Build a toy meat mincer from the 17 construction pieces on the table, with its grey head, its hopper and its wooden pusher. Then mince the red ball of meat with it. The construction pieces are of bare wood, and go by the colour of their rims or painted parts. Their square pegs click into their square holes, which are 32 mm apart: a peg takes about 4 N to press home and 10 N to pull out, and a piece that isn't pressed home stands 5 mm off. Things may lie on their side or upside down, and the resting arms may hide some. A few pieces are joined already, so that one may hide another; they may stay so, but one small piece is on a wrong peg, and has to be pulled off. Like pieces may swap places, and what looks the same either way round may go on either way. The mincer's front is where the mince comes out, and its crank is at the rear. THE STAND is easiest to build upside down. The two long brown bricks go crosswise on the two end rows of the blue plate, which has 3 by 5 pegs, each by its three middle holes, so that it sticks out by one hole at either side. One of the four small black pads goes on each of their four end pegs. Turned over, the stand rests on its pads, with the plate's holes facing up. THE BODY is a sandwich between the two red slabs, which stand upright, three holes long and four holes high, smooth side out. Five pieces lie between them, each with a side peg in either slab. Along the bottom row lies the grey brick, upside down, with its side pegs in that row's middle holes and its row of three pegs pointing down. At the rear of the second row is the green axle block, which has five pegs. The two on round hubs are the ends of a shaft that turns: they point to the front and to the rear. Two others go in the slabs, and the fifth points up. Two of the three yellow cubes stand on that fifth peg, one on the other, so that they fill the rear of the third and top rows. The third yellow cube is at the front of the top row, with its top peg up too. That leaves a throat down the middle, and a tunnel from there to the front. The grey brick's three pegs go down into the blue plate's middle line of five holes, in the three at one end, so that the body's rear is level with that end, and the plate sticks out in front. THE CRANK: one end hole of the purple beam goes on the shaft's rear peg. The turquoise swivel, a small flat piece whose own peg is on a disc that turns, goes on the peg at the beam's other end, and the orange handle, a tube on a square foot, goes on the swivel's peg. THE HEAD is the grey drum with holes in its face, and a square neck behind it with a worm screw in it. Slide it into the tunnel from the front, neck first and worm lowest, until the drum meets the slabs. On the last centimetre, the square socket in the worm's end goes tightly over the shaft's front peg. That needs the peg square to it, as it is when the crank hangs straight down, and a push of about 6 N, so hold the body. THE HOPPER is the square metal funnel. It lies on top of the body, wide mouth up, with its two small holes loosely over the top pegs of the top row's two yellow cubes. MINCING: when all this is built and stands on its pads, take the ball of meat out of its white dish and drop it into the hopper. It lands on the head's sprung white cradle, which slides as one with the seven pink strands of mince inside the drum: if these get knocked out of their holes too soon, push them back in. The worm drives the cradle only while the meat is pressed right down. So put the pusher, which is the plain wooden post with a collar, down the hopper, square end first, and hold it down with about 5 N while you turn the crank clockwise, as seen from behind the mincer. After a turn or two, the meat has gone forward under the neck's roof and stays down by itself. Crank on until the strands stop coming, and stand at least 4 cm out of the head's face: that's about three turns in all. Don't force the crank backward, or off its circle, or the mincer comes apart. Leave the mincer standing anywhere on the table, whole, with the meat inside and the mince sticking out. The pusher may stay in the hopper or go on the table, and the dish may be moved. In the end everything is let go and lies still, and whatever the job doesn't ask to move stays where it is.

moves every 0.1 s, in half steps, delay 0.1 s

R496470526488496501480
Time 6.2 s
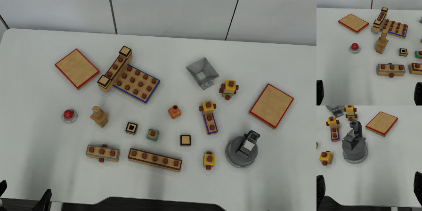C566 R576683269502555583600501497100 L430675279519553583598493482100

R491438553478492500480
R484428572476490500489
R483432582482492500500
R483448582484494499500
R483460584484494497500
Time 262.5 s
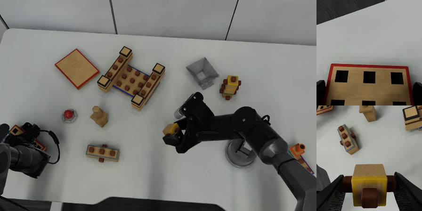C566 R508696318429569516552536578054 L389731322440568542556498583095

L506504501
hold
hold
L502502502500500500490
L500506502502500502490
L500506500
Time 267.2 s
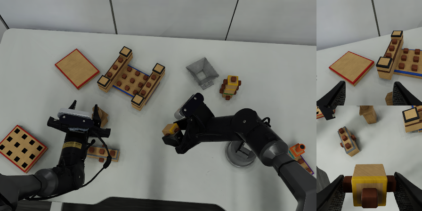C566 R508696318428567517552536577054 L453700340504532594596526487052

L565464488517528511500
L573468484517530513500
L561470487517524509500
L565474480517526511500
L570476476517530511500
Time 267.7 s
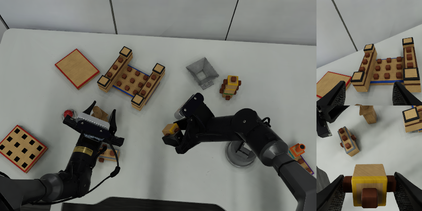C566 R508696318428567517552536577054 L466697336521527594589535470052

L560478479515526511500
L562480472517528511500
L567482466517530511500
L557482469515526509500
L559486463515528511500
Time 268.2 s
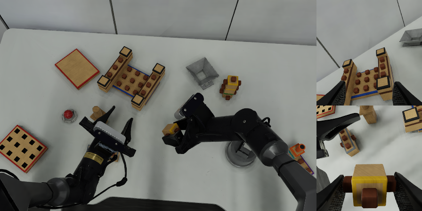C566 R508696318428567517552536577054 L480695330540522589577544455052

L562488456517530511500
L553488461515526509500
L552490457515526509500
L550490457515526509500
L548492456515526507500
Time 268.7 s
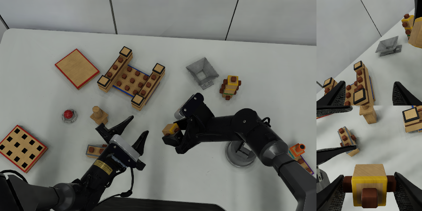C566 R508696318428567517552536577054 L491696322553520582566552445052

L533490469512518505500
L528488477510514503500
L526488482510512501500
L529490483510512501500
L527486486510510501500
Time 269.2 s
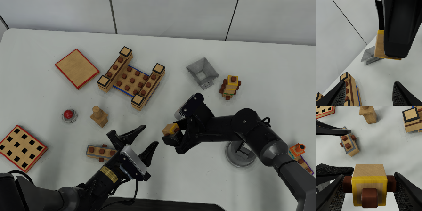C566 R508696318428567517552536577054 L498697316563520575555557439052

L525484490508510499500
L523480492508508497500
L524482494508508497500
L523484492508508499500
L520484494508506499500
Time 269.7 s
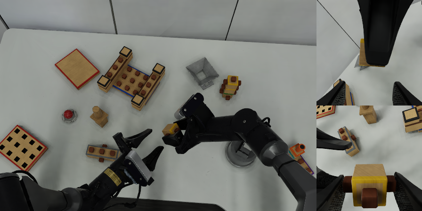C566 R508696318428567517552536577054 L501697314567519572550559437052

L516484497506504497500
L510484499506502497500
L508484501506502495500
L506484501506500495500
L506484501504500496500
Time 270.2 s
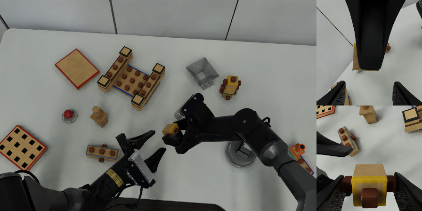C566 R508696318428567517552536577054 L503697313568519571549560437052

L504484502
L502488502
L500490502
L500492502
L500492502
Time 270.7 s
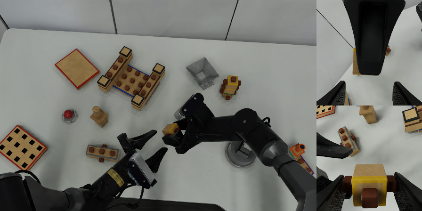C566 R508696318428567517552536577054 L503696313569518571549561437052

L500496502
L498498500
hold
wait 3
L511498507
L522494516
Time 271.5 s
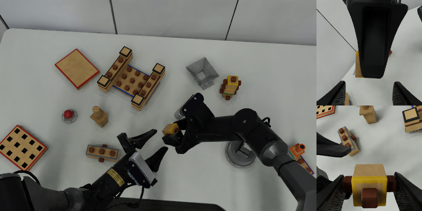C566 R508696318428567517552536577054 L504695313569516571550561438052

L519496514
L520502516
L517508515499500506500
L520508516499500506500
L513512513499500506500
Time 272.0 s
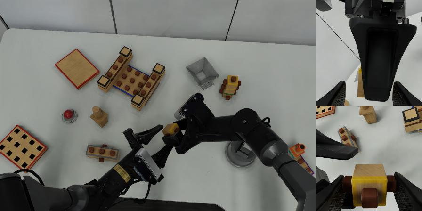C566 R508696318428567517552536577054 L508692315569514571550561438052

L511514511497498506500
L511514511497498506500
L513514513497498506500
L513514515496500504500
L511514513
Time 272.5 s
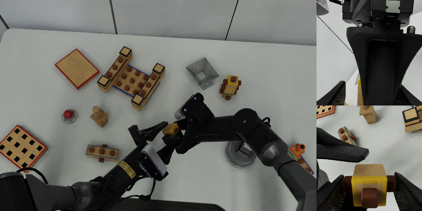C566 R508696318428567517552536577054 L511692317569515571550561439052

L507514509
L505514506
L502514504
L502514502
L502514502498500504460
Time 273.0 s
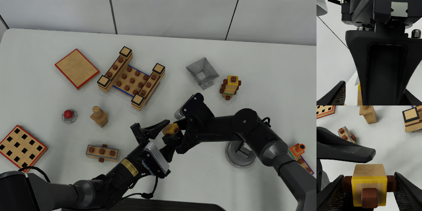C566 R508696318428567517552536577054 L512692318569515571550561439052

L502514502498500504460
L502512502498500504462
L498506504498500502469
L498506504498500502469
L498506502498498502469
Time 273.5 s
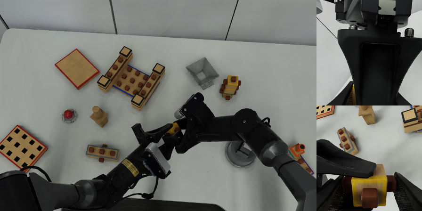C566 R508696319428567519553535577054 L512692318569516571549561438031

L498506502
L498506500
L498506500
L498504500
L498504500
L498504500
L498504500
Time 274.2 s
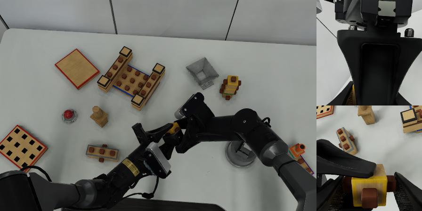C566 R508696319429567519553535577054 L513693318569516571549562438031

L498504500
L498504500
L498504500
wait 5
R500500500498498500514
R500500500498498500510
R500500500498498500508
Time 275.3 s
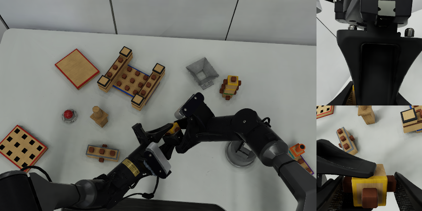C566 R508696319428567518553535577059 L512693318568517571549561438031

L502490498
L502490498
L502490498
R512488499 L502490498
R524476496 L502490498
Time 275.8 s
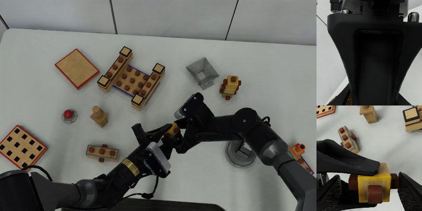C566 R508696318428568517552536577063 L512694319568518571549561438031

R545460492504504498500 L502490498
R561448491506508495500 L502490500
R566448492508510495500 L502492500
R573458489509516491500 L493494517493498495490
R579466487511520489500 L485496531485494491490
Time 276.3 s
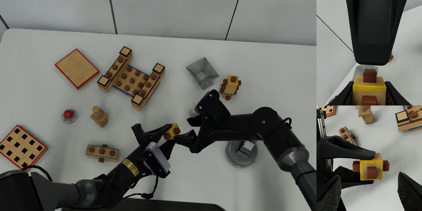C566 R517687317429568521554533577063 L512694319568518571549561438031

R581470487511524487500 L482500542479490490490
R585474484513526485500 L480502546475488490490
R587476482513530485500 L478500548473488488490
R577480483513528487500 L480500544475490490490
R577482481513530487500 L476502544475488490490
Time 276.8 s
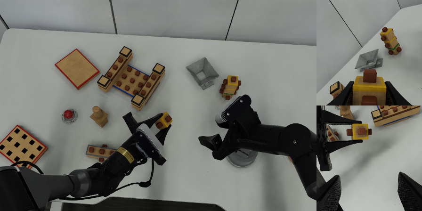C566 R532679314440571536567521571063 L506695327562525574559547434031

R581482481515532487500 L472502547473486488490
R571484486515528487500 L475500540477488490490
R575484485517530486500 L470500543477486490490
R581482481519534486500 L464502545475486490490
R567486484515530489500 L469500539479488492490
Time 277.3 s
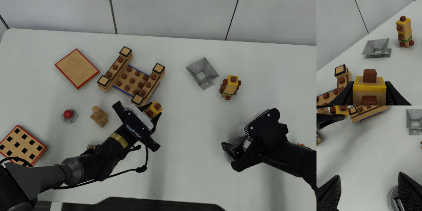C566 R548674308455571554581508558063 L498697337555536575570530435031

R569486482517532488500 L463504539477486492490
R574486477519534486500 L456504544475482490490
R561490483517528488500 L467502533481486492490
R564488478517530488500 L457504536479482492490
R572486474521534488500 L447506539477480492490
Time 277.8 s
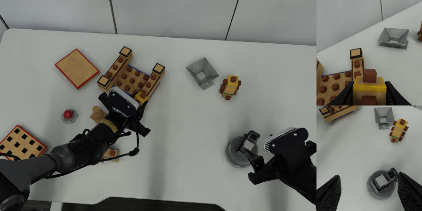C566 R559671303471569567590496543063 L489699345548545575579515441031

R557488481517528490500 L435508542473476490490
R534494493512518495500 L427510543471472491490
R516496503508510497500 L425512537471472491490
R510500505506506499500 L423514533471470491490
R511500507506506499500 L450508521481480494490
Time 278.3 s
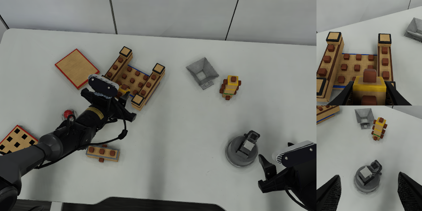C566 R566669300481565573594490533063 L475703352537556574589500455031

R509500507504504498500 L447508519482480496490
R507498505 L439508519480478496490
R504498504 L453502516486482495490
L445502517485478493490
L435500520485474493490
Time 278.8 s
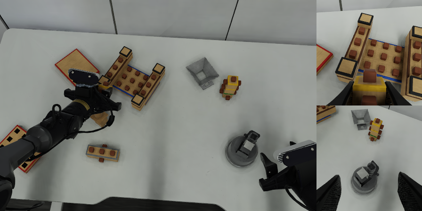C566 R567669301483564575594489531063 L461706356527565571596490473031

L449498517490480495490
L456510502482484498490
L465524485476488502490
L447520489476480500490
L428512500480470496490
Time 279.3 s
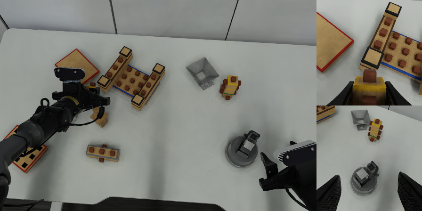C566 R567669301483564575594489531063 L452709356520573565598486486031

L437500510488474497490
L434500508488472497490
L428504500484470497490
L442506497486476497490
L437508492484474497490
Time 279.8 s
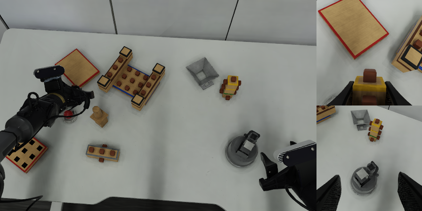C566 R567669301483564575594489531063 L436712355508581558598482512031

L431510488482472498490
L443506491486476497490
L438508485484472497490
L432510480482470498490
L444508483484476499490
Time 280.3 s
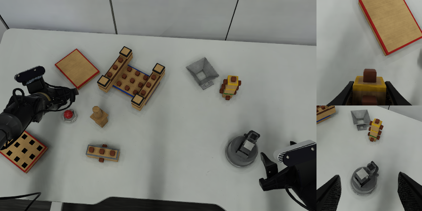C566 R567669301483564575594489531063 L425714353500586551594482530031

L440510477484474499490
L433510474482470500490
L448508479484476501490
L441508473482472502490
L435510468482470500490
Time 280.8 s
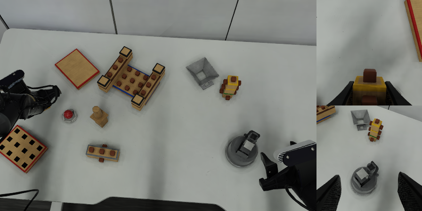C566 R567669301483564575594489531063 L412716347491591540585485551031

L447510473484476499490
L443510467482472500490
L438510461480468500490
L453508468484476501490
L451506464484474501490
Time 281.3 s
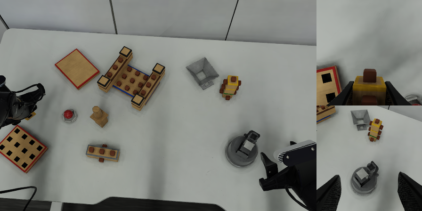C566 R567669301483564575594489531063 L401717341486595529573490568031

L453506464484476501490
L455506464484474501490
L463516471486482501490
L476524480490488501490
L485528487492494501490
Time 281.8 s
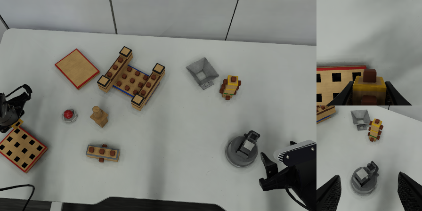C566 R567669301483564575594489531063 L393718335481596519560496580031

L489528489494496501490
L491528489494496501490
L491526491494498501490
L493524491494498501490
L493524491
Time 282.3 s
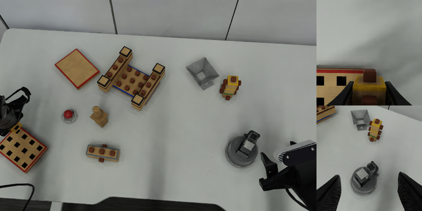C566 R567669301483564575594489531063 L391723334481597516557497582031

L493520491494498503490
L495516492
L497510494
L499508494
L500508496
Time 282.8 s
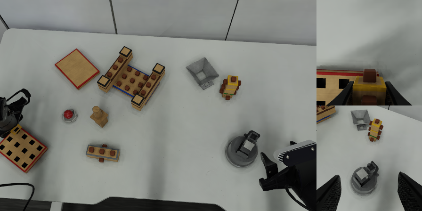C566 R567669301483564575594489531063 L390724333480597515555498584031

L502508496
L502506496
L500504496
L500502496
hold
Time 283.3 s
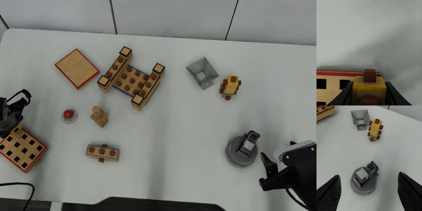C566 R567669301483564575594489531063 L390725332479597514555500583031

hold
hold
L502502498
L502504498498500498490
L502504498
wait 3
L502504500
L504508498498500498490
L504510498
L504512496
L502512496
L502512496
L504512496
L504508496
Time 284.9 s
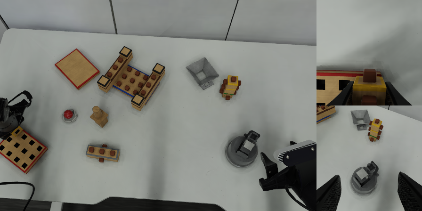C566 R567669301483564575594489531063 L390727332480597512556501583031

hold
hold
L501510494498498498490
L503516490496498496490
L505522486494498497490
L507526483494498497490
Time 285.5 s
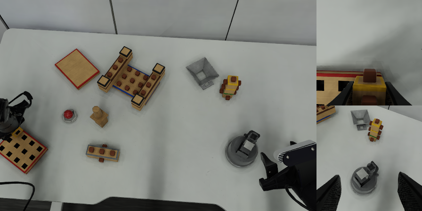C566 R567669301483564575594489531063 L390727332480597512556501583031

L507526483494496497490
L506528479492496497490
L506530477492496497490
L506534475490496495490
L506532475490498495490
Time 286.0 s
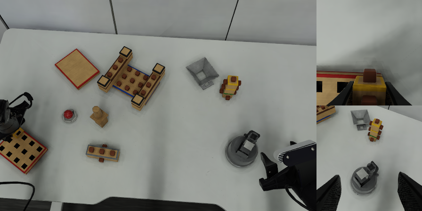C566 R567669301483564575594489531063 L390728331481597512555500583031

L506530479490498497490
L506530479490498497490
L508530479492498497490
L508532477490498497490
L506530477490498497490
L506530479492498497490
L506530479492498497490
L501512492496500498490
L498494502500502502490
L500498500500502500521
L500502498498500500521
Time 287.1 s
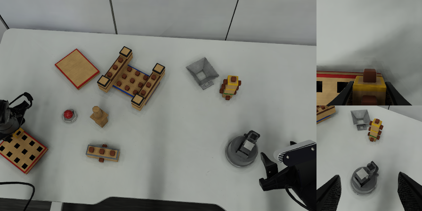C566 R567669301483564575594489531063 L390728331481597513555500583033

L500502498498500500518
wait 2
L498496500
hold
L502470500
L506444499
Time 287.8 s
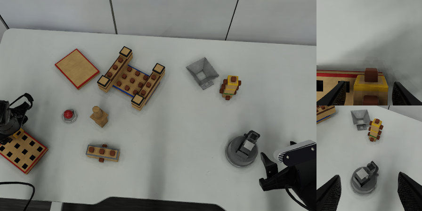C566 R567669301483564575594489531063 L390729331481597512555501583051

L528420520510508499500
L552406542522516496500
L569422554527522492540
L575438556529526489540
L571454550525524492534
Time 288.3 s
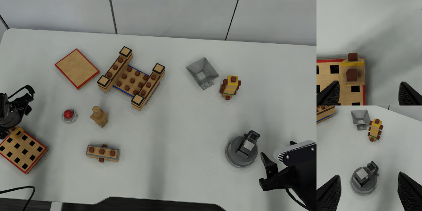C566 R567669301483564575594489531063 L398716334484597520561494579075

L573460550527524492515
L578462547527524492505
L576464541527524490500
L581468535525524490500
L583468531525526490500
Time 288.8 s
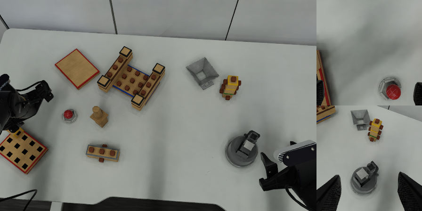C566 R567669301483564575594489531063 L412710342495594535572479566099

L583468527525524490500
L584466523525524490500
L586464520527524490500
L584464519525524492500
L586464515527524492500
